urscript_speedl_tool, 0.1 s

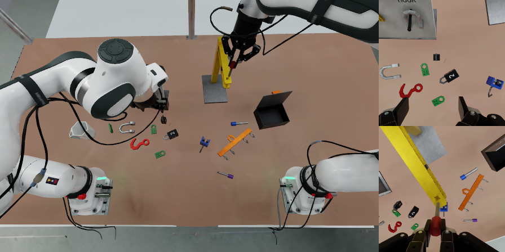R 157 518 444, -12 97 -23, 90 1 -44, 18. L -152 624 307, 1 99 11, 100 0 -9, 75. Camera 935, -1 93 36, 100 1 0

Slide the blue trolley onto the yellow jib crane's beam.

speedl(in_tool([0.001, 0.002, 0.003, 0.00, 0.00, 0.00]), a=5) # right
rq_move(254) # right
speedl(in_tool([0.003, 0.088, 0.059, -0.06, 0.04, 0.10]), a=5) # left
rq_move(37) # left
